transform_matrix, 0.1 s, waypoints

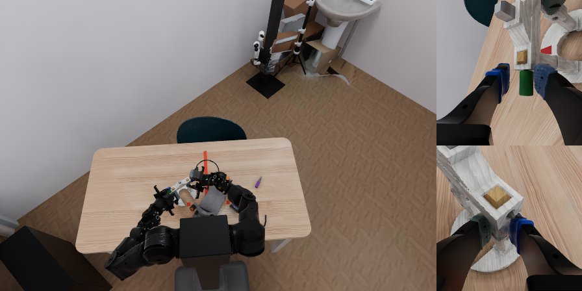R 348 83 109, 19 84 -50, 97 -23 -1, 19. L 291 167 159, 80 -28 -53, -60 -37 -71, 27. Camera -162 -38 1334, 50 -3 -86, -8 -100 -1
right matrix: 0.120 0.974 0.191 0.348 0.489 -0.225 0.843 0.083 0.864 -0.008 -0.503 0.109; gripper: 0.019
left matrix: -0.004 -0.595 0.804 0.291 -0.887 -0.370 -0.278 0.167 0.463 -0.713 -0.526 0.159; gripper: 0.027

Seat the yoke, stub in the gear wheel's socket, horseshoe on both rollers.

right matrix: 0.119 0.971 0.207 0.351 0.477 -0.239 0.846 0.080 0.871 -0.002 -0.491 0.109; gripper: 0.000
left matrix: -0.038 -0.596 0.802 0.273 -0.904 -0.321 -0.281 0.181 0.425 -0.736 -0.527 0.169
